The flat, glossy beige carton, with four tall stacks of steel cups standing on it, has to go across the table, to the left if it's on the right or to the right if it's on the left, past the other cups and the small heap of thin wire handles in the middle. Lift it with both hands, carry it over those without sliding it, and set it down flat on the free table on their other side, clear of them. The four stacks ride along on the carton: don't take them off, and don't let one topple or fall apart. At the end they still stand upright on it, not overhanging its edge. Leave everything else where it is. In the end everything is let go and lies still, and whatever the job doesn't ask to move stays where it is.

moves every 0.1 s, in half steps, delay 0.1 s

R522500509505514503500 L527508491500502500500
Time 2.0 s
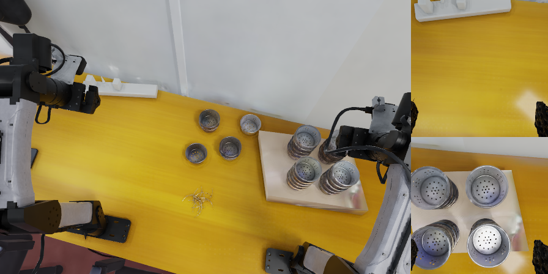C565 R593660324508589544598500482094 L418660355508590543598500482094

R542500519511526506500 L556516485502504500500
R544500521511528506500 L556514485
R550504530515534508500 L560506482508500499500
R552504534518536511500 L558502482514498500500
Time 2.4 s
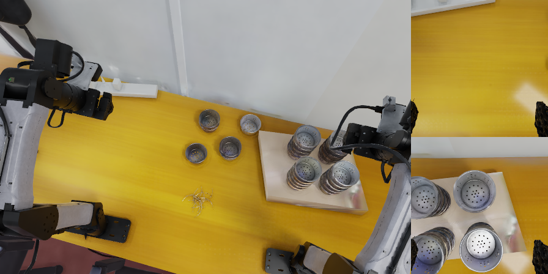C565 R598660325512588546596502472094 L427664352511591539597499476094

R548504531516532510500 L550504486512498500500
R550502534520534511500 L554504485512498498500
R551502538522536512500 L555506489514498498500
R544502533520532511500 L547506490512498498500
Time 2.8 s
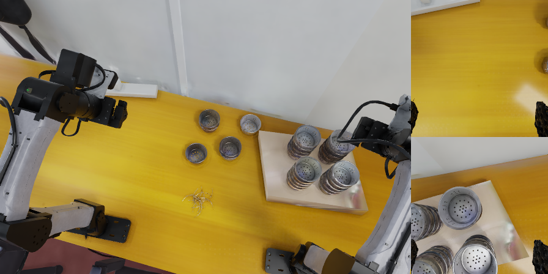C565 R605662328517586548590507456094 L437667349512590541596500472094

R546502535522534512500 L553506489514500498500
R549504538524536512500 L557506490516500497500
R542504534522532511500 L549504490516500497500
R546506535524534512500 L553506489515502495500
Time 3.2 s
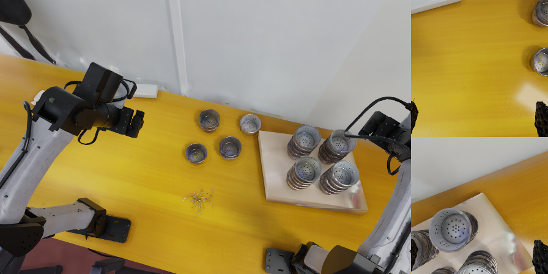C565 R612663331522583551581514442094 L447671345514590542594501466094

R551506536527536514500 L557506490517502495500
R546504531524532510500 L550502494515502495500
R546506535526532512500 L556506493515504493500
R549508536528534511500 L558508494517502493500
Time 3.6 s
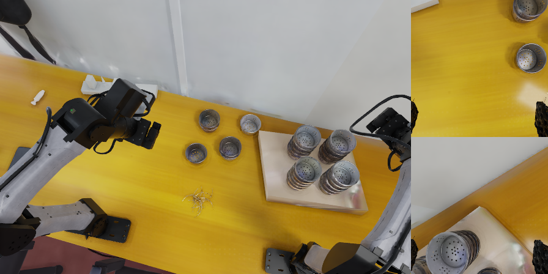C565 R618665334527580554569523432094 L457674342517588544592502460094

R546506531524530510500 L550510494515502493500
R548508533526532512500 L558510492515506493500
R550508532531536513500 L562512496517506491500
R543508527526530512500 L554510497515506493500
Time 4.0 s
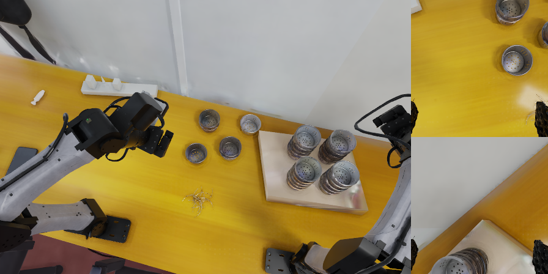C565 R624668337531576557557533424094 L466678338521586546589502455094

R545512529529532513500 L564516493515508493500
R548512533533532513500 L568520497517510493500
R541512528528528511500 L560518496513508494500
R541514530531528515500 L564520495515510493500
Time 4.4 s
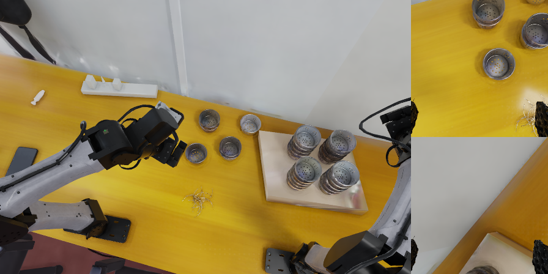C565 R629672339535573559542544420094 L475682335526584547585503447094

R544514531535530516500 L570518496517512491500
R537512528533524515500 L562518496515510491500
R535520529535522516500 L566522495515514491500
R534522533540522520500 L570522496516516489500
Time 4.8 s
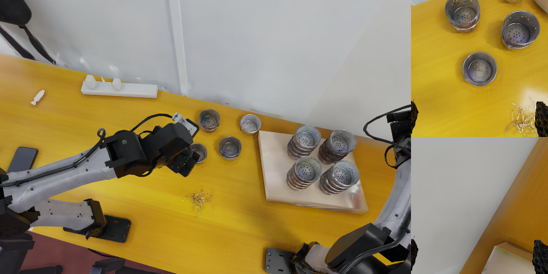C565 R634677341539569561527555421094 L485687332532582548580504440094

R529516530535518516500 L562518496517514491500
R527520530536514520500 L570522492517518491500
R527522530540512524500 L576522493518522489500
R523518527536510520500 L566516495518520489500
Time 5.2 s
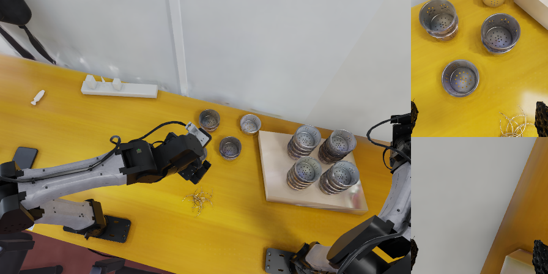C565 R638683343538565565513566426094 L494692329538579548575504434094

R517528528537504526500 L570522494518522489500
R511528531539498530500 L576522491520526487500
R508520525535496525500 L564514495518522489500
R502526524531488529500 L568520493518526487500
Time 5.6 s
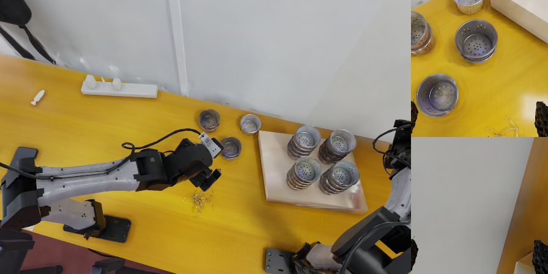C565 R640691344533562572499576435094 L502698327546575547567506426094

R494526525532482531500 L576518491517530483500
R489534522531474537500 L585530486517534483500
R483544517527466540500 L588536479517538481500
R474538516523460541500 L590530479517542479500
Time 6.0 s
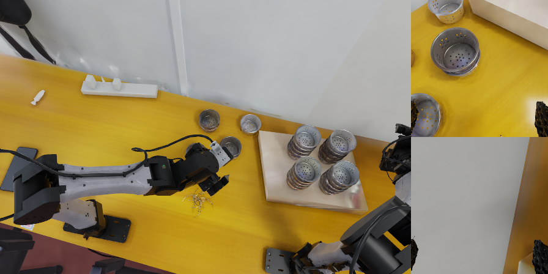C565 R641699345519558579488581443094 L510706326553571547558509419094

R468528517521454539500 L588524479516542475500
R468516517516450534500 L588520481516544473500
R466510514513446532500 L584520482516544473500
R458516505506444534500 L579520485515544471500
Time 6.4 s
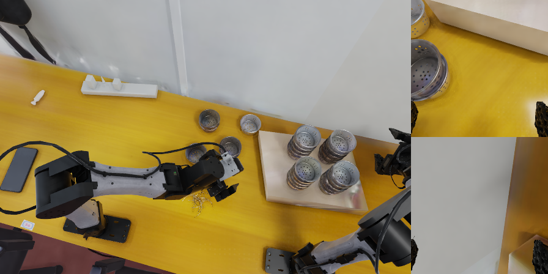C565 R640707347494555584482582445094 L520715324564566539544511411094

R453524496502444534500 L575518487515544471500
R452516490501458530500 L556500493512532474500
R449514484499460529500 L550496496512530474500
R451508484497464529500 L546492496510530476500
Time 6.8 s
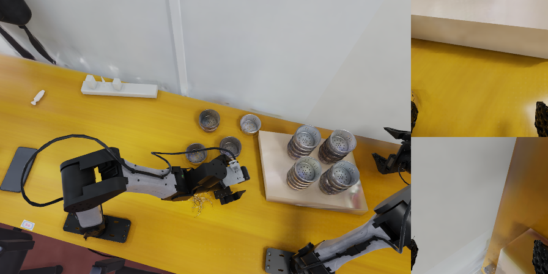C565 R639711349471554579487580441094 L528722322574560530529512405094

R460506489498464527500 L544502497511530478500
R459506487498474525500 L532502497507524483500
R457502483496478527500 L532494495507522483500
R461496484498480525500 L530488495507520481500
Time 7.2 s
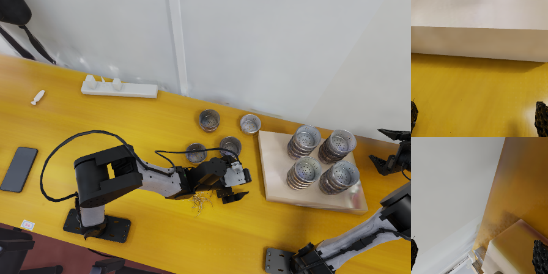C565 R636713348457554572492577437094 L532726322580556524520512403094

R470494491498480523500 L528492497507518483500
R468498489498482525500 L526496500508518485500
R466500489496482525500 L526494500508518485500
R463500488496482525500 L528492499507518483500
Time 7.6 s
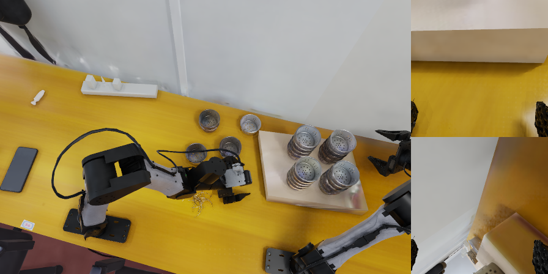C565 R636714348449554567496576436094 L533728322583553519515513402094

R468496489496486523500 L526486500506516485500
R470494489495492521500 L524480500506512485500
R472490489495496521500 L522474500506510485500
R476492492497498519500 L523472502506508487500
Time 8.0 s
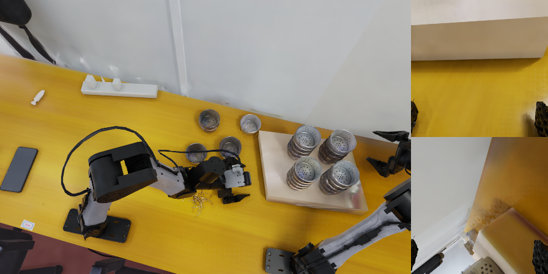C565 R634715347444553564497576435094 L534730322584551516511513401094

R479492493497498519500 L521478503504508489500
R481492495497498517500 L519480503504506489500
R481494495497500517500 L517480503504504489500
R483492495498500514500 L512484502503504491500
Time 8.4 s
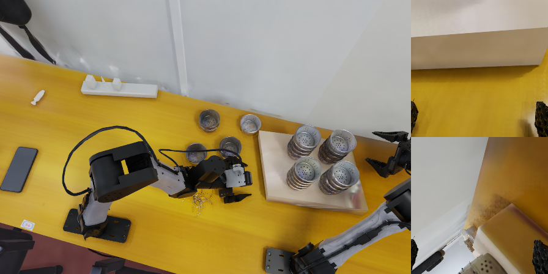C565 R633715347442552563497575434094 L536728322586549515509514401094

R488492498500502512500 L508490501
R492494499499502508500 L504494501
R496498501
hold
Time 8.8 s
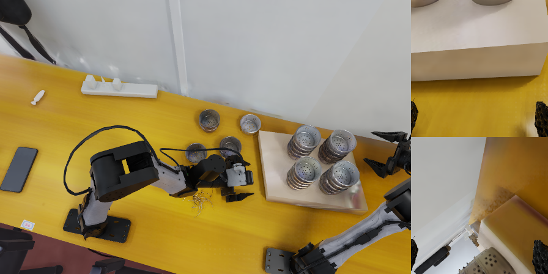C565 R632714346440549563493575434094 L537726322588545514508515401094

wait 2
L498504500
hold
R491508495 L518508499500500502500
R483512493 L532514497498502502500
R480514491 L540516495498504502500
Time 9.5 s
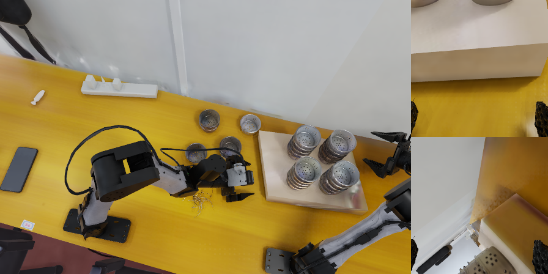C565 R631715346439549562490574433094 L538727322588545514508515401094

R488502498505500491500 L533518492499504504500
R497490505508498487500 L526520486497506507500
R499482508510498484500 L519522483497506509500
R504474512511498482500 L511522480497506509500
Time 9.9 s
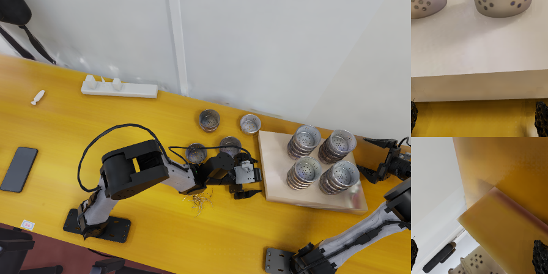C565 R627720343436547561486570430094 L544727324589543514508516402094

R497472509510498484500 L509524478497506509500
R493468509510498484500 L509524480497508507500
R496468511510498484500 L509522480497508507500
R494468511508498487500 L509520482499508504500
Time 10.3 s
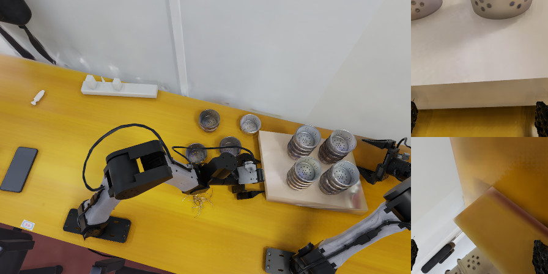C565 R626721343437548561487571431094 L547728324589543513507515401094

R488468510507498491500 L512518484499508504500
R487470508507498491500 L510516484501508504500
R488470510505496491500 L508512485499506504500
R488470510505496493500 L506508485498506502500
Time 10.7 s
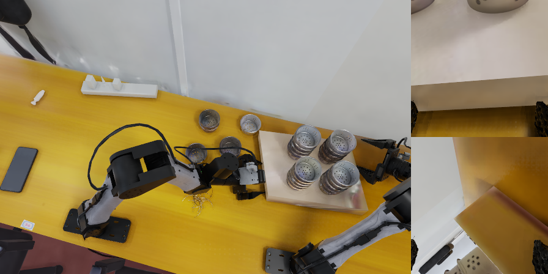C565 R626720343437548561488572431094 L547730324589544511505516401094

R488470510503496493500 L506508485498506502500
R488470510503496493500 L506508485498506502500
R488470510503496493500 L506508485498506502500
R489472508503498495500 L506508485
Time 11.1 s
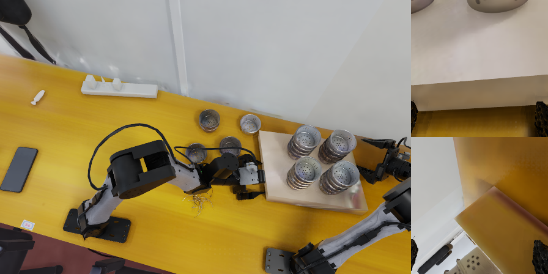C565 R626720343438549561489572431094 L547730324589544511505516401094

R491476506 L506506485
R494486501 L506506485
R496496499 L506504487
R497500496 L506504487
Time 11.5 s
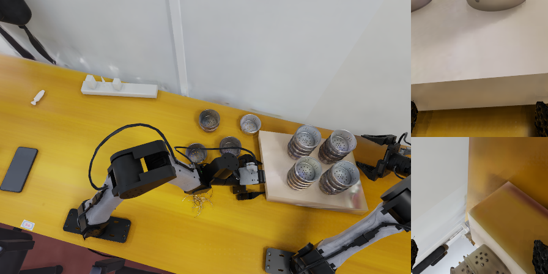C565 R625717345439550561493573432094 L547730324589544511505516401094

R495500497 L506504487
R495500497 L506504487
R497500496 L506504487
R497500496 L506504487
R495500497 L506504487
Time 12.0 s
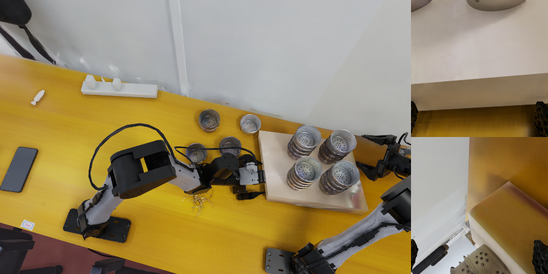C565 R625717345439550561493574433094 L547730324589544511505516401094

R495502497 L506504487
R495500497 L506504487
R496500499 L506504487
R496502499 L506504487
R477500496493498509500 L513490482502508498500
R458498493489496518500 L521476478503512491500
R441496490484494525500 L528462473504516487500
R425496486481492530500 L535448470505520483500
R425496486481492530500 L536444472513520484500
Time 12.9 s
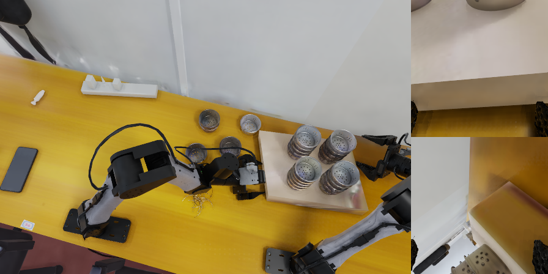C565 R625716345439549562492574433094 L547730324589544511504516401094

R427494488481492530500 L536442474519518483500
R429494488479492532500 L536436476528518483500
R429494488479492532500 L536432476537516482500
R427494488477492532500 L535430478546516482500
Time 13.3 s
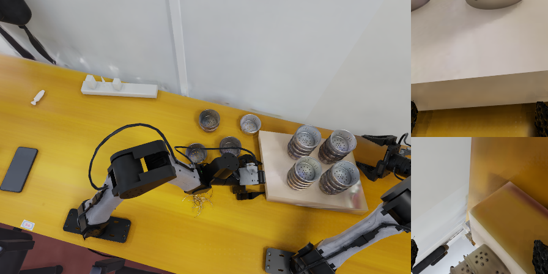C565 R625716344439549562493575434094 L547731324589544511504517402094

R425496486477492534500 L535426478556516485500
R425496486477492534500 L535424480566514485500
R423496487475494535500 L534422482573514486500
R421496487476494537500 L534422482575512486500
R421494487476494537500 L532424483575512487500
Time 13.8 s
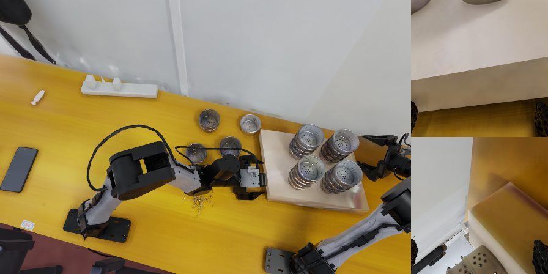C565 R625716344440550563495576435094 L548729324588544516503529404094

R419494487476494538500 L531430481564510485500
R419496487474494539500 L528436475552508485500
R417496488474494539500 L528442473544506483500
R417496488474494539500 L528444471537504482500
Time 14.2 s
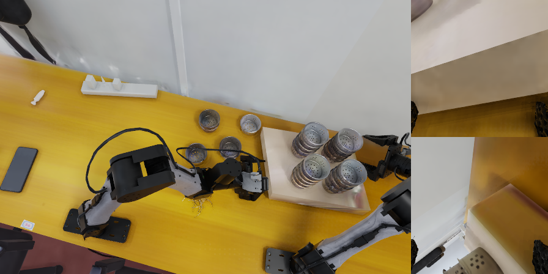C565 R626716344441551563496576435094 L549727326588542524504544410094

R417496488474494539500 L527446469536502482500
R417496488474494539500 L527450467531500481500
R419496489476494538500 L527452467529500479500
R419496489476494537500 L529456465527502479500
